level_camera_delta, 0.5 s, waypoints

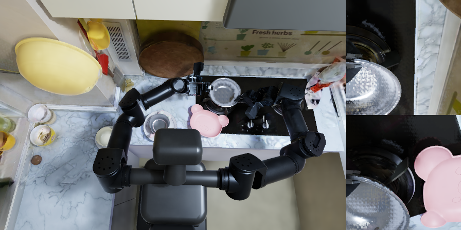R 377 1076 464, -50 83 25, -69 -56 46, 8. L 226 1074 539, 62 73 28, 78 -56 -26, 9. Camera 1172, 0 95 33, 100 0 0

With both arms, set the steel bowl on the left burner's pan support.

R499499501500500500524 L498500501500500501523
